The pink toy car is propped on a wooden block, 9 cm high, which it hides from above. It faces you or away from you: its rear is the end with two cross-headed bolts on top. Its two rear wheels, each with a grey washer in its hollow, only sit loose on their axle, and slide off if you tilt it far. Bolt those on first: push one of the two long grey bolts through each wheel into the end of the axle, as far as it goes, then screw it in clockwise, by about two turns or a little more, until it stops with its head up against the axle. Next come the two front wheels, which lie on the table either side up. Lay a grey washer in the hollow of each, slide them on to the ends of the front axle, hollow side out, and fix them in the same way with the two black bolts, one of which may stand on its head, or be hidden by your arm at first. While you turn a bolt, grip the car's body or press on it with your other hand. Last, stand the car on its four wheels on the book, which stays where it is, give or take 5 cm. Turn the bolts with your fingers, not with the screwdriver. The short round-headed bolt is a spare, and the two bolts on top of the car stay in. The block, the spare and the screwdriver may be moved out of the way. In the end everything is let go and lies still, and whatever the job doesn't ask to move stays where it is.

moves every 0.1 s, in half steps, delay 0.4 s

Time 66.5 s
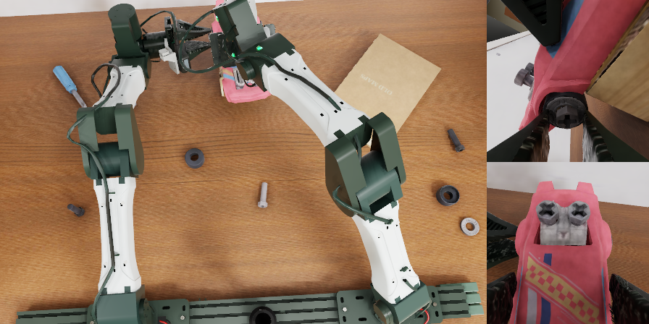C571 R497688386488571570599500517086 L479697394598502518506589455033

R499510498 L484494505364494472500
R499510498 L483490507361494472500
R499508498 L484496505354494471500
R499508498 L484500505350494471500
R499508498 L484500505352494472500
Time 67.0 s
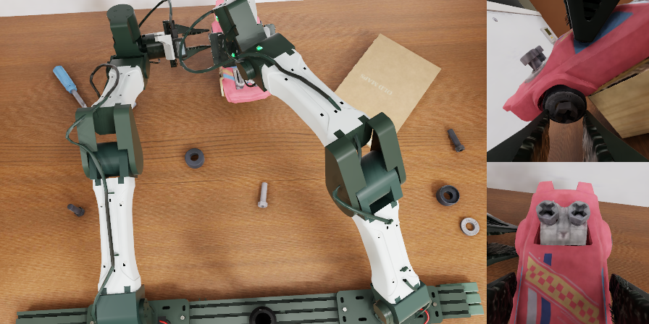C571 R497688386488571570599500517086 L478697394598502518514551415033

R499508498 L484498505355494473500
R499510498 L484494505358494471500
R499510498 L483490507359494473500
R499510498 L489496504391496480500
R499510498 L495498503433498488500
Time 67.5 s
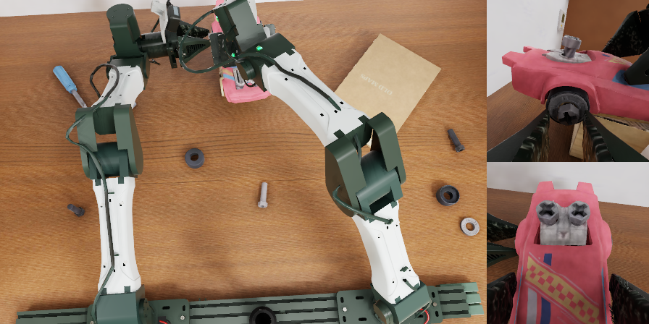C571 R497688386488571570599500517086 L478698394598502518518473405033

R499510498 L499492503471498494500
R499510498 L504492502486500496500
R499508498 L505494501490500499500
R499508498 L503498501492500498500
R499510498 L501496502
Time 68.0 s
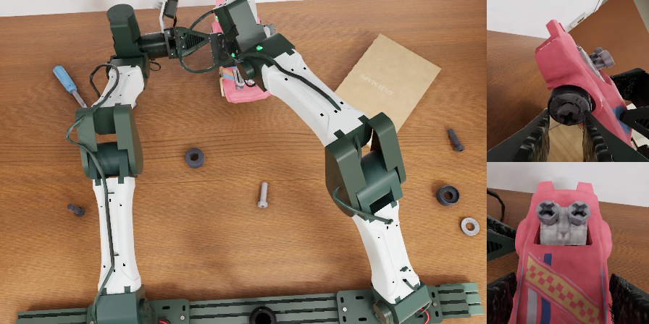C571 R497688386488571570599500517086 L478697394598502518512419442033

R499510498
R499508498 L500502500493500500500
R499510498
R499510498
R499508498
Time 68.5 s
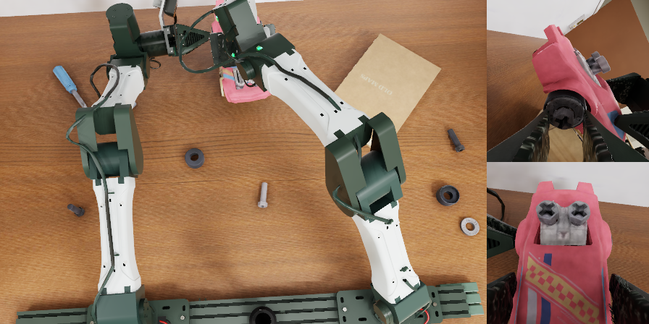C571 R497688386488571570599500517086 L478696394598501518511417445033

R499508498
R499510498
R499510498
R499510498
R499508498
R499510498
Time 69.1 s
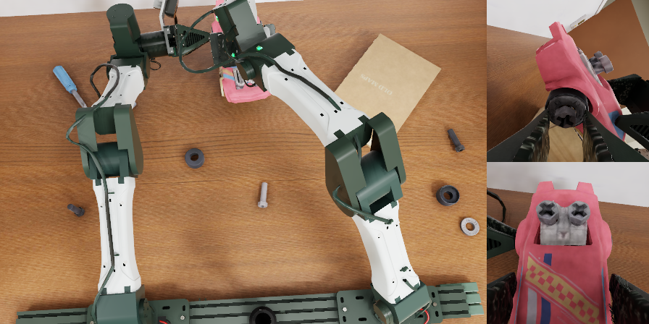C571 R497688386488571570599500517086 L478697394598501518511416447033

R499508498 L504496502497500499500
R499510498 L505496501495500499500
R499510498 L505498501493500500482
R499510498 L503502501493498500482
R499510498 L501502502497498499491
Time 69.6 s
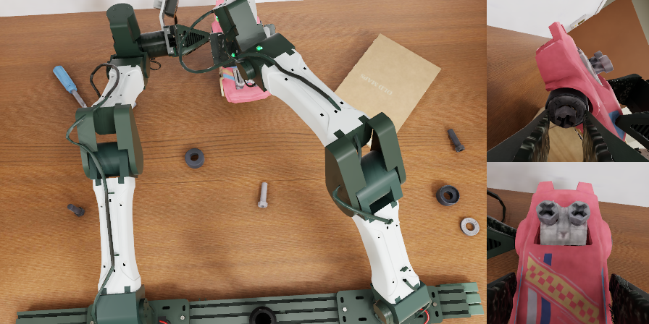C571 R497688386488571570599500517086 L478696394598501518511416447033

R499510498
R499510498 L501502502542500508500
R499510498 L502502499585500516500
R499510498 L500500500626500522500
R499510498 L500502500644500525500
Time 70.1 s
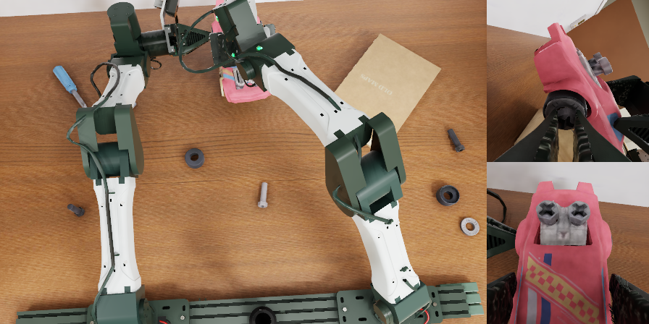C571 R497688386489571570599500517086 L479696394598501518511415448018

R499510498 L500504500652502528500
R499510498 L500504500658502529500
R499510498 L500504500662502529500
R499510498 L499502503662500529500
R499510498 L499502503662500529500
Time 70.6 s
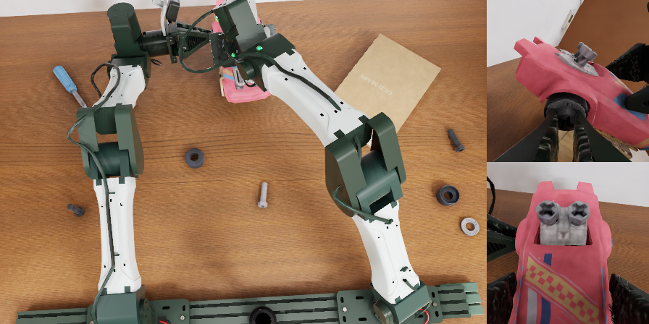C571 R497688386489571570599500516086 L479696394598501517516457411019

R499510498 L499504503662500529500
R499510498 L499504503665500530500
R497510499 L499504503668500530507
R497510499 L498502504670500531500
R497510499 L498500504675500531500
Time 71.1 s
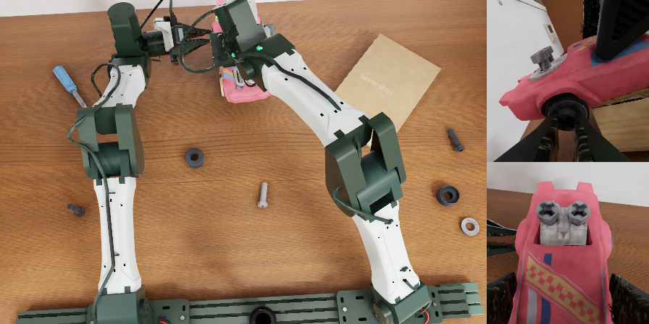C571 R497688386489571570599500516086 L479696394599502516513550415019

R497510499 L498498504631500523500
R497508499 L498498504587498515500
R496510498 L496498505552498509514
R496510498 L496498505528496505514
R496510498 L488498507515494503509
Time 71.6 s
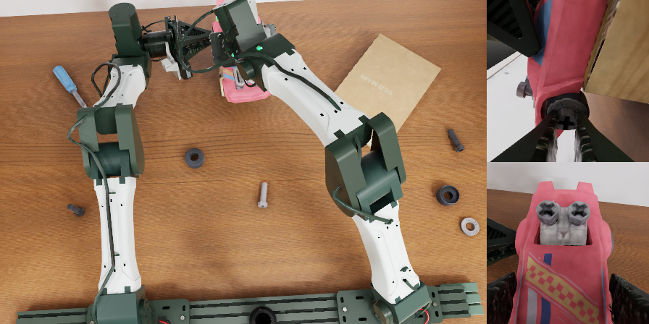C571 R497688386489571570599500516086 L479697394599502517500599488021

R497510499 L479500508505494501500
R497508499 L473504506498494501500
R496510498 L472504507498494501500
R496508498 L474498508500494500500
R496510498 L476496507456492491500
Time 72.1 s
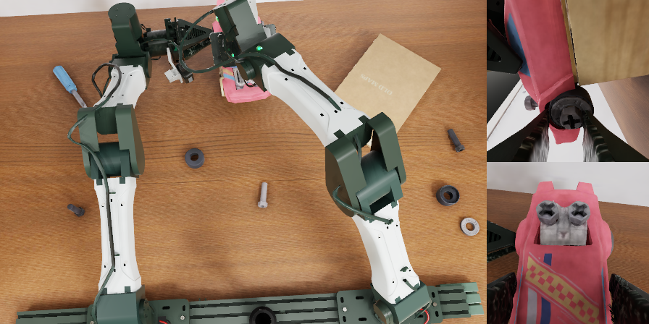C571 R497688386489571570599500516086 L479696394599502517495598519034

R496510498 L479496508411492482500
R497510499 L484500505368494475500
R496510498 L486504504349494470500
R496510498 L485502502341494469500
R496510498 L486502504336494468500
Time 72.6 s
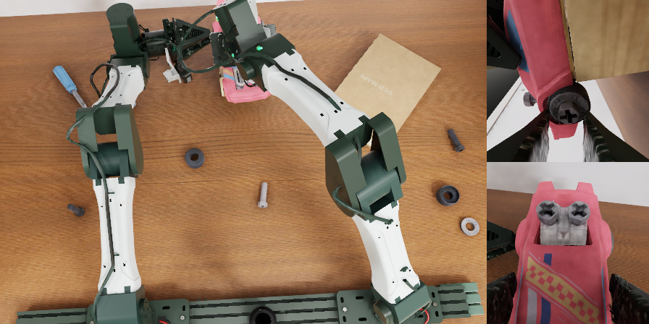C571 R497688386489571570599500516086 L478696395598502518497600507034

R496510498 L485504502333494467500
R496510498 L484502505333494467500
R497510499 L485504502333494467500
R496510498 L485504502333494467500
R496510498 L485504502333494467500
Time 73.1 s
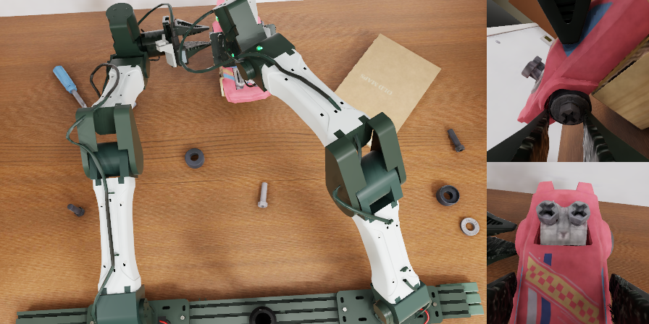C571 R497688386489571570599500516086 L478696394598502518510574434034

R497510499 L483504503333494467500
R496510498 L485504502333494467500
R496510498 L485504502333494467500
R496510498 L485504502334494469500
R497510499 L485504502334494469500
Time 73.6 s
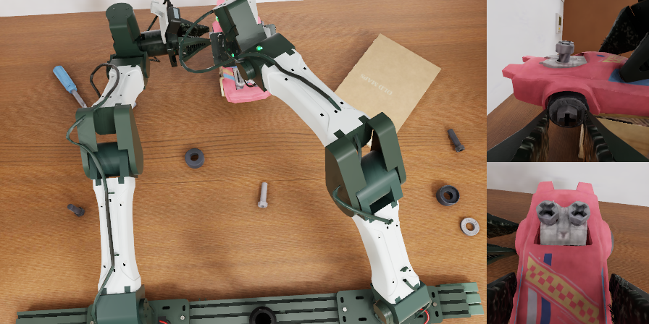C571 R497688386489571570599500516086 L478696394598501518517475405034

R497510499 L490500503383496477500
R496510498 L495494503429496485500
R497510499 L501494502463498491500
R497508499 L504500500476500495500
R497508499 L506506499482500497500
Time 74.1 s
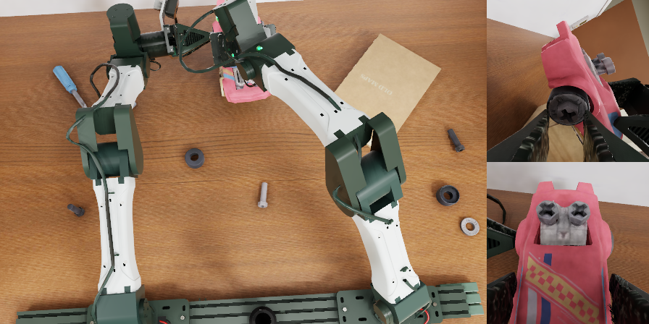C571 R497688386489571570599500516086 L478697394598502518509409459034

R496510498 L503506498487500498500
R496508498 L502506499490500499500
R497510499 L502506499493500500500
R497510499 L502506499493500500500
R497510499 L502504499
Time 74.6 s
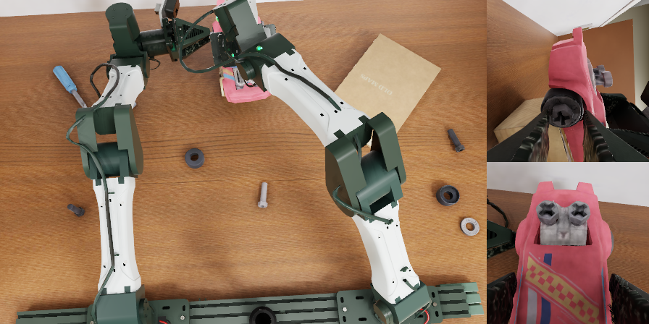C571 R497688386489571570599500516086 L478695395598501518505403478034

R496510498
R496510498
R497508499
R497508499
R496510498
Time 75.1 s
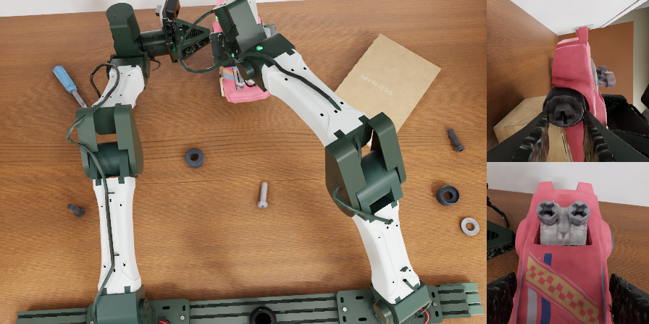C571 R497688386489571570599500516086 L478696395598501518504402481034

R496510498
R497510499
R497508499
R496510498 L500500500479498496500
R496508498 L500500500457498493500
R497510499 L503504501457498493500
R497510499 L504504500466498494500
R496510498 L504502500480500498500
R496508498 L504502500487500498500
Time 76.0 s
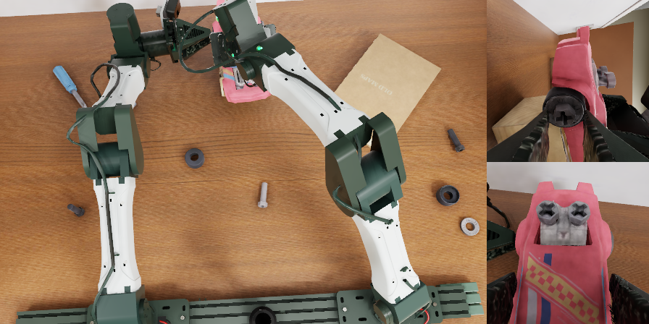C571 R497688386489571570599500516086 L478696395598501518504401485034

R497508499 L502500499495500499481
R496510498 L501494502500500500481
R496510498 L500498500497500499490
R496508498 L500500500497500499495
R496510498 L500500500541500507495
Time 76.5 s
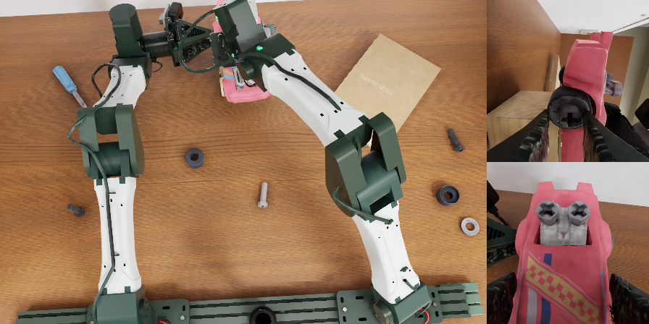C571 R497688386489571570599500516086 L479697395598502518501400502029

R497510499 L500500500585500516495
R497510499 L500502500624502523505
R496510498 L500502500649502527500
R496510498 L499502498660504530500
R496510498 L499502498661504532500
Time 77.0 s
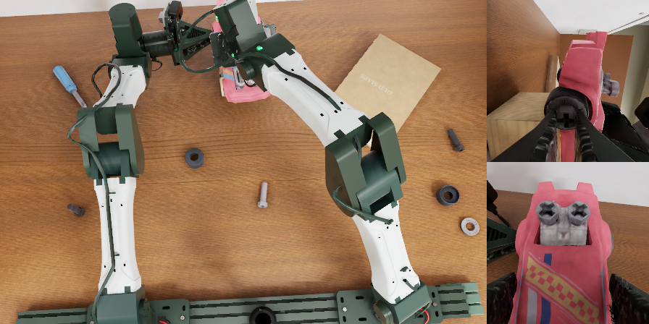C571 R497687386489571570599500516086 L479697395598502519502400496021

R497510499 L500502500666504531500
R497510499 L498502501678504531500
R496510498 L498502501683504533500
R496510498 L500502500686504534500
R497510499 L498504501683504533500
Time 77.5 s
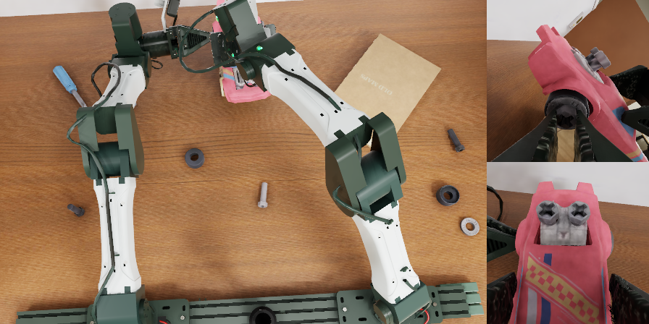C571 R497687386489571570599500516086 L479697394598502518515431429020

R497510499 L498506501679502533500
R496510498 L498506501673502532500
R497510499 L498506501676502532500
R497510499 L499506503634500524500
R497510499 L498506504591498517500
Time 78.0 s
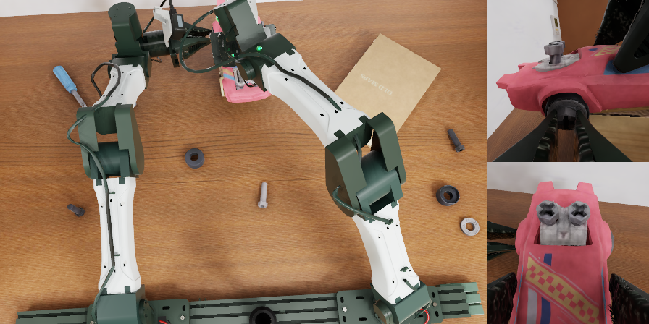C571 R497687386489571570599500516086 L479696394598502517517523404020

R496510498 L497506506550498510514
R496510498 L497506506529496506515
R496510498 L489502509518494503509
R496510498 L482500508513494502500
R496510498 L475506505
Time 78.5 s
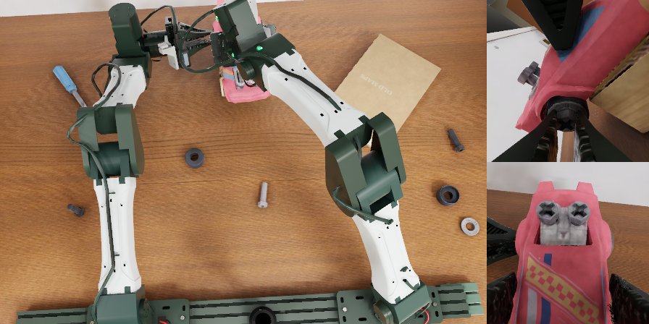C571 R497687386489571570599500516086 L480697393599502516507585448025

R496510498 L471508505496496500500
R496510498 L477508504
R496510498 L477504504461496492500
R496510498 L480500505424496484500
R496510498 L484500505388494477500
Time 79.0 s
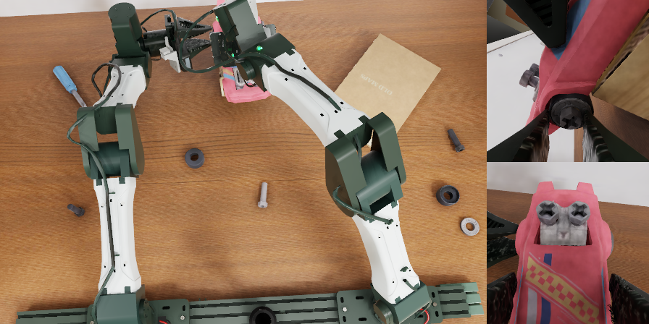C571 R497687386489571570599500516086 L479696394598502518506589456034

R496510498 L484502505369494474500
R496510498 L484502505361494472500
R496510498 L484498505358496471500
R496510498 L484498505356496470500
R496510498 L484498505357496469500
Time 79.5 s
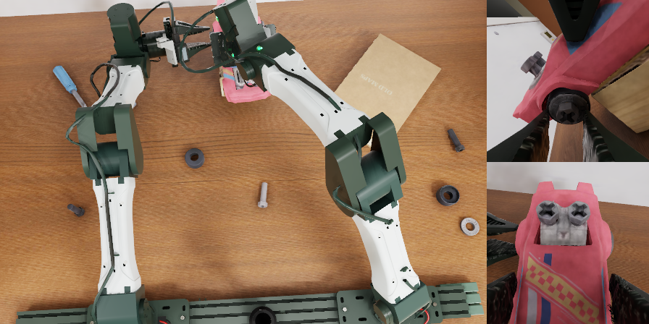C571 R497687386489571570599500516086 L478697394598503519513563424034

R496510498 L485502502355496468500
R496510498 L485506502352496468500
R496510498 L486512499348496468500
R496510498 L486516499348496468500
R496510498 L490516499388498477500
